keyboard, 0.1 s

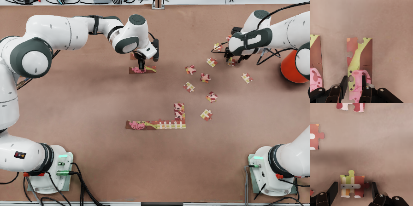R 438 1022 648, 0 100 -1, 99 0 -14, 66. L -87 1018 609, 0 100 -5, 1 -5 -100, 30. Camera 1038, -1 94 35, 100 2 0

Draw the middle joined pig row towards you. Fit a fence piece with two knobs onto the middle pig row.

R> x1
